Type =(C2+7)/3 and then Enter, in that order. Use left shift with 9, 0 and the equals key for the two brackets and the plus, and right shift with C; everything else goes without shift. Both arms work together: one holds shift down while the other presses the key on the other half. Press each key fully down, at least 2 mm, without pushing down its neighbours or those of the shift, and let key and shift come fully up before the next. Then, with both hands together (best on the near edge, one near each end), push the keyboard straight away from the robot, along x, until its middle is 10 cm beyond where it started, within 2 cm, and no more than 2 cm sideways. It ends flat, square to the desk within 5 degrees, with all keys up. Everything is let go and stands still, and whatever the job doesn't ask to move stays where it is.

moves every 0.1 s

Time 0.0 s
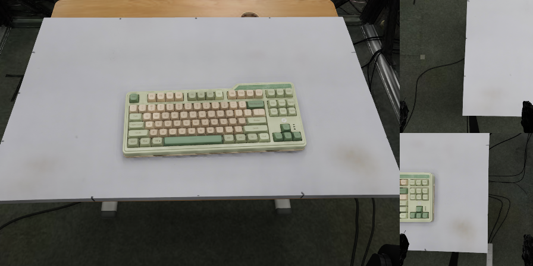C560 R582565324501587549600497504094 L402568320498590544600500504094

R490509504501500501460 L512509502501500499460
R480518507502500502460 L524518503502500498460
R473524510503500503460 L533524504504499497460
R471519513507502503460 L535518505508497497460
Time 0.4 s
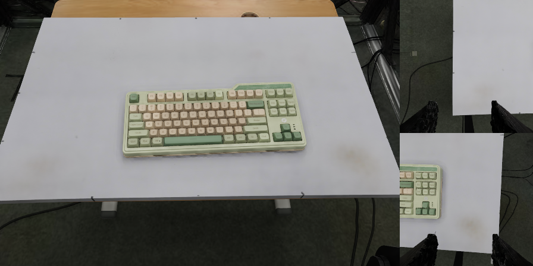C560 R575575325497589545600500507037 L410577320502591541600497500036

R473513516510504503460 L532514508510495497460
R474512517511505503473 L531513510510494497474
R474512518511505504490 L530515511510494497492
R474513519511505504500 L530516511510493497500
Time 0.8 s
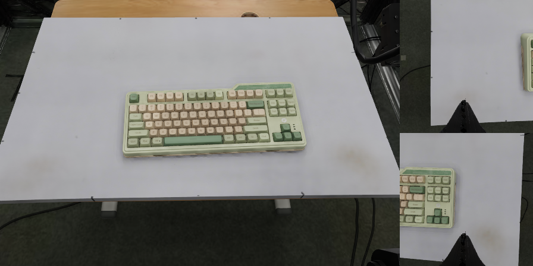C560 R566584328494588547600503508000 L423586320505589544600495499000

R474513520511505504500 L530516511510493496500
R473512520511505504500 L531514513511493496500
R473511520511505505500 L531514513511493496500
R473512521511505505500 L531514513511493495500
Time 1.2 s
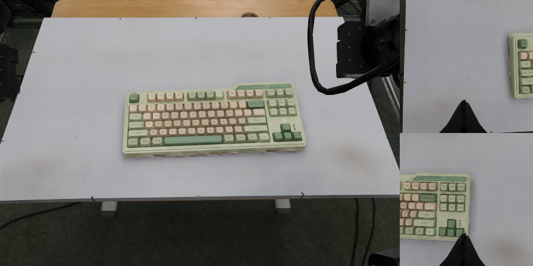C560 R556592331492586550600505508000 L434595321507588547600493499000

R473514521510505505500 L531513513511493495500
R472516522510505505500 L531513514511493495500
R471518523509504505500 L532514515511493495500
R470520523508504505500 L533517515510493495500
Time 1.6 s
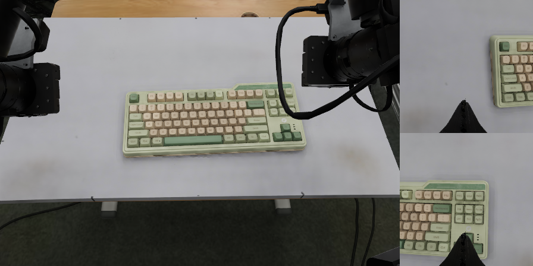C560 R547601335489584553599509508000 L446602322510584553599489499000

R470519523508504505500 L533520516509493495500
R470519523509504505500 L533520516508493495500
R470519522509504505500 L533519516509493494500
R469519522509504506500 L534519515509494494500
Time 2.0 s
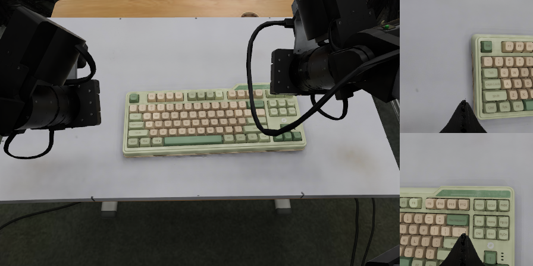C560 R538610339486582556599511508000 L457611323511582556599486500000

R471516522509504506500 L533517514509494494500
R478509519508504505500 L524510513508494495500
R482506517508504504500 L520507513508494496500
R483504516507504504500 L516505512507494496500
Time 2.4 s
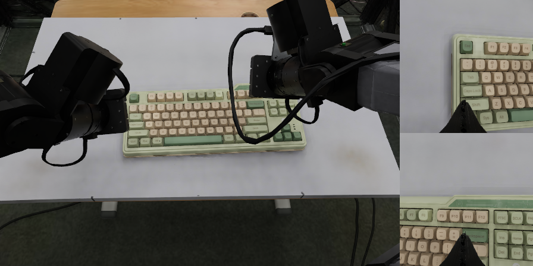C560 R531615343484579559599514507000 L465617325513579560598483501000

R484506513506503503500 L516508509506496497500
R486507511505503503500 L513508507505496498500
R489505510505503502500 L511506506504496498500
R491504509504503502500 L509504506504496498500
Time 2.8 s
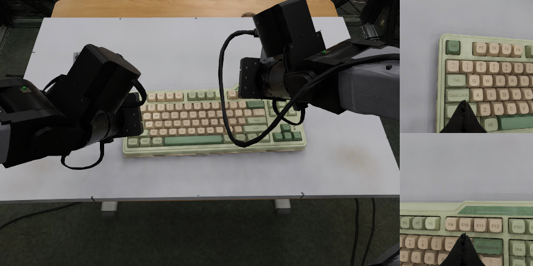C560 R528618345483578560598516507000 L470620326514578562598481502000

R491503508504503502500 L507504506504497499500
R492503507504502502500 L506504505503497499500
R492504507504502501500 L506505504503497499500
R493505506503502501500 L506506504503497499500
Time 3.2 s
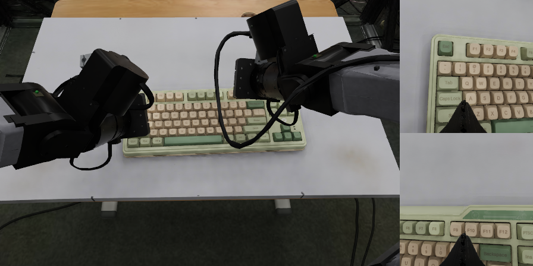C560 R526620346482577561598517507000 L472621327515576563598479502000

R494503505503502501500 L504504503502497500500
R496501505503502501500 L501502503502497500500
R498499504503502500500 L500500503502498500500
R498499504503502500500 L500499503502498500500
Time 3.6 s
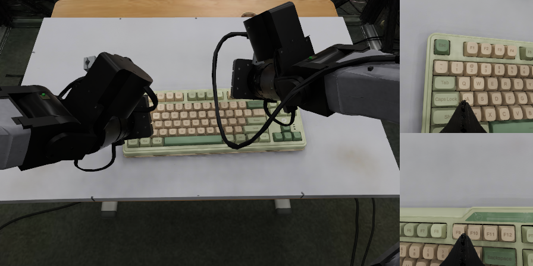C560 R525620346482576562598518507000 L473622327515576563598479502000

R498500503502502500500 L499499503
R498500503 L499500502
R499500502 L499500502
R500500502
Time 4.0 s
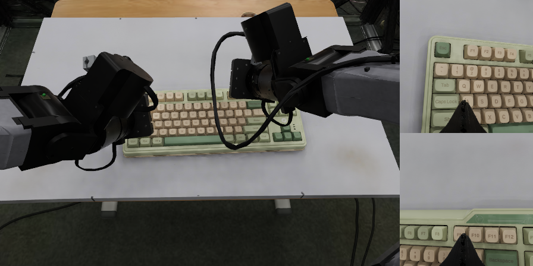C560 R524620347483576563598518506000 L473622328515575564598479503000

hold
hold
hold
hold
R501508496499500499500 L499507497499500501500
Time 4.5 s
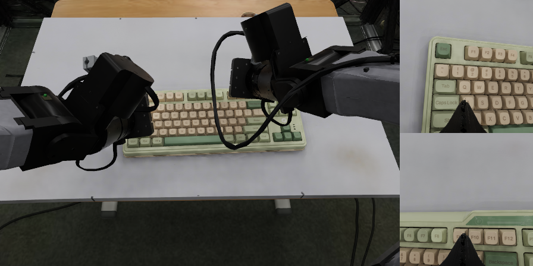C560 R524620347483575564598518505000 L473622328514575565598479504000

R501513493498500499500 L498512495
R501516492497500498500 L497516494498500502500
R501510495 L497511496
R501506497 L499507498
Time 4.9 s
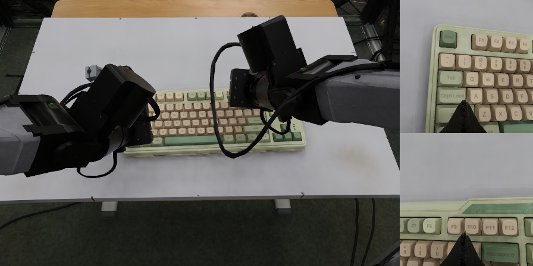C560 R525625345484577561599516505000 L472626326512577563598481504000

R501505497 L499505499500500501500
R501507496499500500500 L499507498
R500506497 L498508498499500501500
R500506498 L498508497
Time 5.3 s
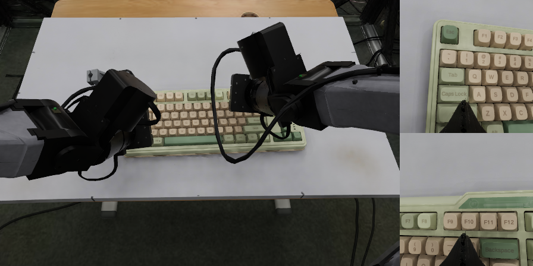C560 R525627343485578561599516505000 L472628326512577563598482504000

R500507497499500499500 L498508497499500501500
R500505497 L499506498
R499502499 L499503499
hold
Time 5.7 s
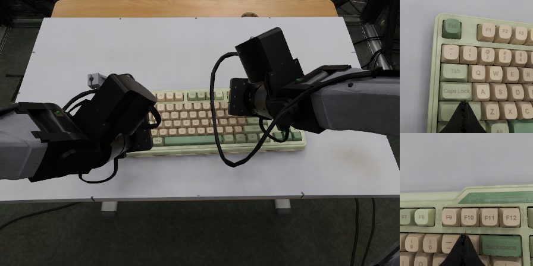C560 R525629343485578560599515505000 L471630325511577562598482504000

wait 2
R501505499499500499500
R502509499498500499500
R502513498497500498500
R502515497496500497500
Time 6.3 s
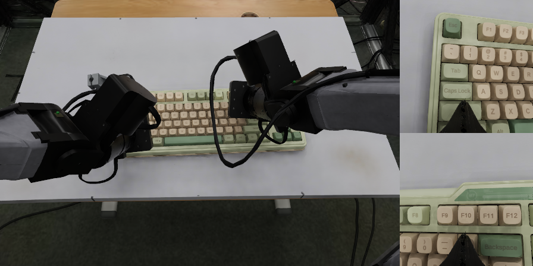C560 R525632342486580559599514504000 L471630325511577562598482504000

R503515497496500497500
R503516496495500497500
R504514495495500497500
R505514493494500497500
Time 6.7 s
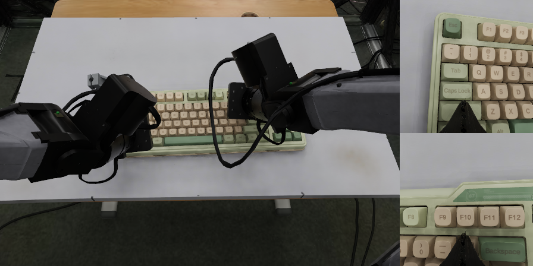C560 R525633343487580559599513504000 L471630325511577562598482504000

R502494496499500500500
R499474500503500503500
R490466501505500505500
R481459502506500506500
R470464504506499506500
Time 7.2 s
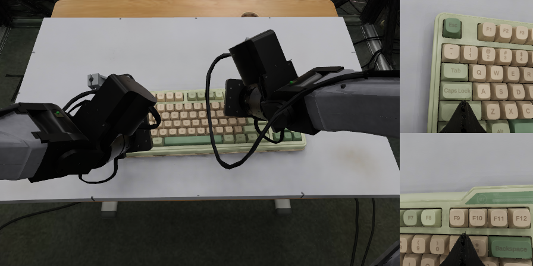C560 R522628343484577561599516506000 L471630325511577562598482504000

R465470506505500506500
R465478506504501505500
R468487505503502504500
R478494505501502502500
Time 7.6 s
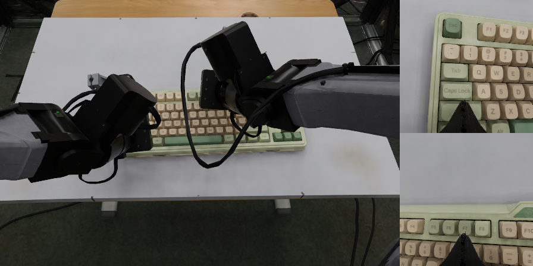C560 R510623344479573565598520508000 L471630325511577562598482504000

R491500503499502500500
R500501503499503498500
R503503501498502497500
R503504499497501497500
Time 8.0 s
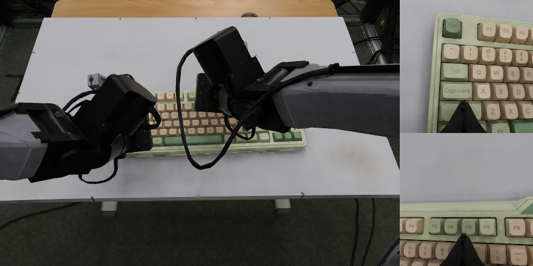C560 R509626344481574564598519506000 L471630325511577562598482504000

R503505498497501497500
R504505497496500496500
R505507496496500496500
R505508495495500496500
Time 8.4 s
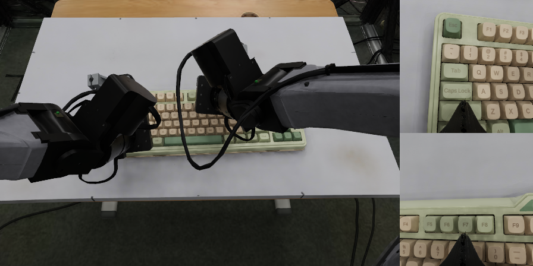C560 R510627343482575563598518506000 L471630325511577562598482504000

R505508495496500496500
R505506496496500496500
R504504496496500496500
R504503496497500497500
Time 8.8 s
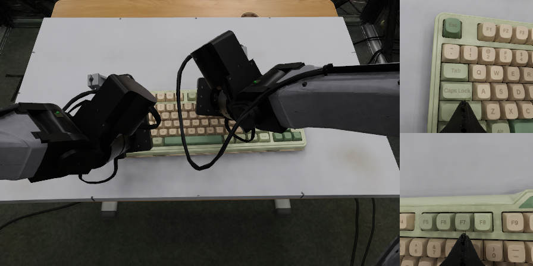C560 R510628343483577562598517505000 L471630325511577562598482504000

R504502497497500497500
R503502497497500497500
R502501498498500498500
hold
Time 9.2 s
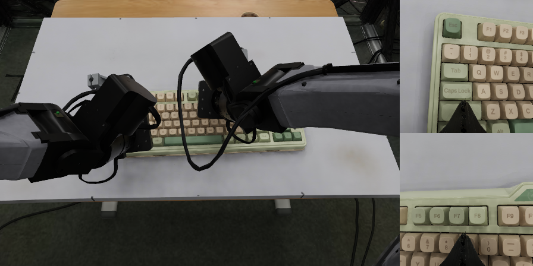C560 R511630342485579560599515505000 L471630325511577562598482504000

R499497501
R499497502
R499498502
R500498501
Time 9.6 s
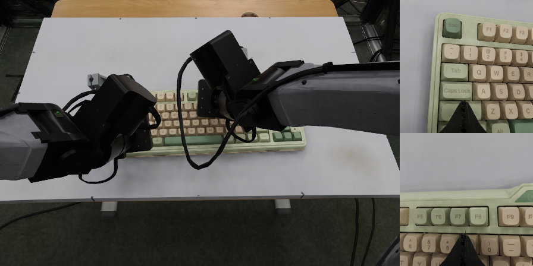C560 R511629342485579560599515505000 L471630325511577562598482504000

R500499501
hold
L499504499498500501500
L499509498497500502500
L498513497497500503500
L498516497496500504500
L496521496495500505500
L495524495494500506500
L495520494494500506500
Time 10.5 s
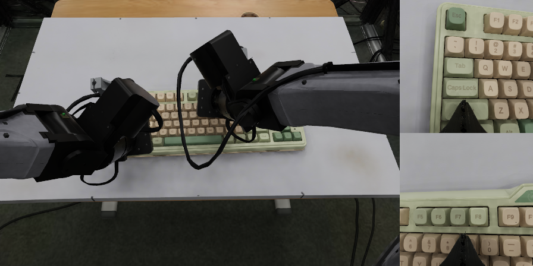C560 R511629342485579560599515505000 L471633324509579560599485505000

L495516494495500505500
R500504500499500499500 L495513495496500504500
R501509499498500498500 L495512496496500504500
R502514498497500497500 L495512496496500504500
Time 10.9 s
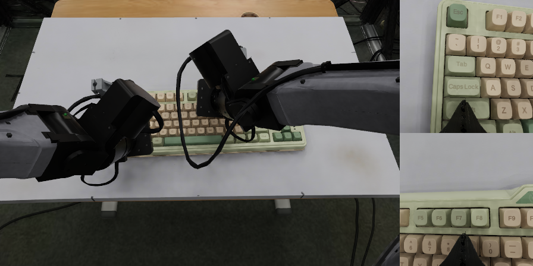C560 R511630342485579560599515505000 L470634324509580560599486505000

R503518497496500497500 L496513495496500504500
R504519496496500496500 L496513495496500504500
R504518496496500496500 L496512495496500504500
R504515495496500497500 L496511496496500503500
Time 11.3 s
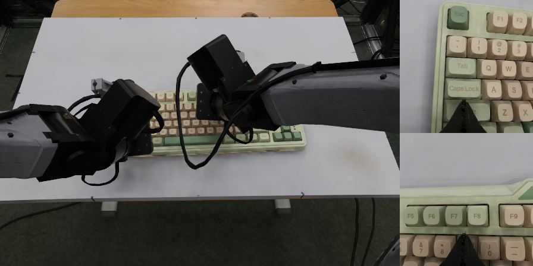C560 R511633342487580558599513504000 L470634325508579561599486505000

R505515494496500496500 L497511495496500503500
R504500495499500499500 L497511495495501503500
R502486497501500502500 L498511494495501503500
R500474499504500504500 L498511494495501502500
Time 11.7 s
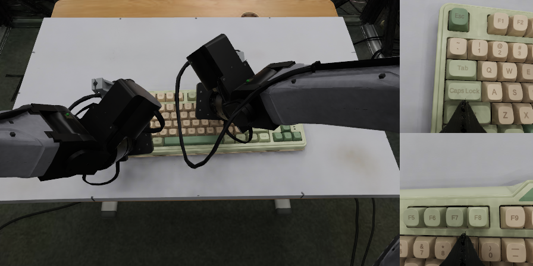C560 R511632342487580558599513504000 L470634325507579561599487505000

R506468496505500505500 L501496496498501499500
R511465493506500505500 L503482499501501495500
R515471491505500504500 L505473501503501493500
R524487484503499502500 L515466503505501492500
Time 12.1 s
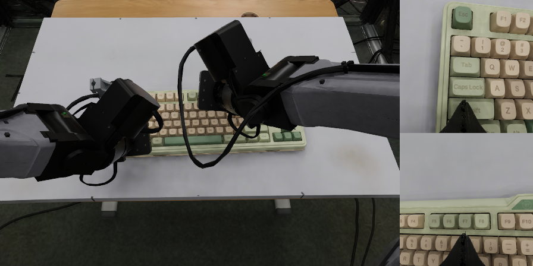C560 R511622342482575564598519505000 L469633324507580560599488505000

R531499480501499501500 L527461506506502490500
R535503480502499501500 L541466511506501490500
R530498484504499503500 L552469514507500489500
R518494490505498505500 L544478513506499491500
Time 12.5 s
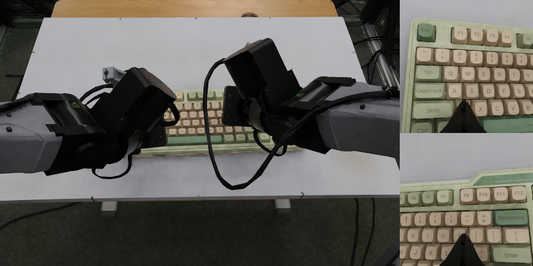C560 R523624335486576564599516503000 L480627325513577562598482502000

R515492491505497505500 L538487511505498493500
R514493491505497506500 L535487512505497493500
R514494490504496506500 L538483513506498492500
R510501490502496504500 L526488510504498494500
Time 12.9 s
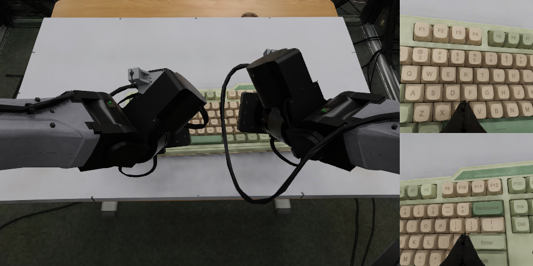C560 R529623332485574566598517503000 L489628326515577563598480502000

R504507492500496502500 L513493506503498497500
R501511491498496501500 L505497504501497499500
R500511492497496501500 L503497503
R500512492497497501500 L504496503501498499500
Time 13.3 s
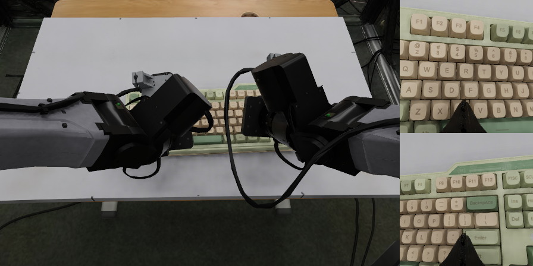C560 R530625331485575565599516503000 L489630326512578561598482503000

R501514491497497500500 L505495504502499499500
R502517490496497500500 L504497503501499500500
R503518490495497499500 L504497503
R502518490495497500500 L504496503501499499500
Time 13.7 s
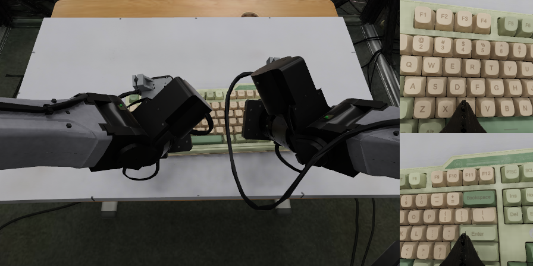C560 R530626330486576564599515503000 L488632325510579560599484504000

R501514491496497500500 L505494504
R501513491497497500500 L505494504502499498500
R500511492497497501500 L506493505503499498500
R501511492497497501500 L507492505503499497500
R500510493497497501500 L507492505503499497500
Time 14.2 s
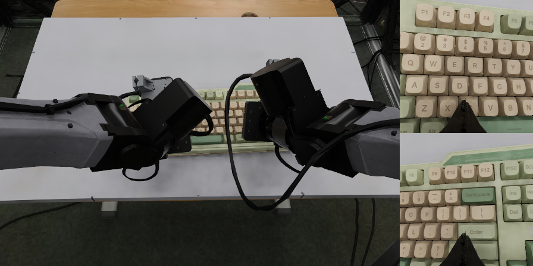C560 R531628330486577563599515503000 L487632325509580560599485504000

R500510493497497501500 L507492505503499497500
R500508495498498501500 L507492505503499497500
R499504498 L507492505503500497500
L506493504502500497500
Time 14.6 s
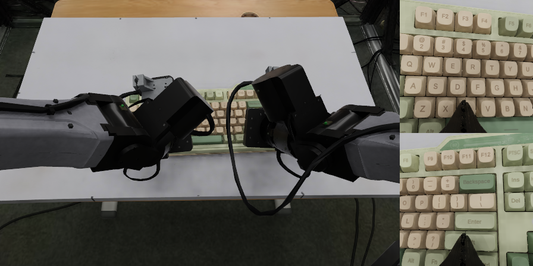C560 R531630328485579560599515505000 L488632325509579560599485505000

R499499501 L505494504
R499499501 L504495503
L504496502
L502498502
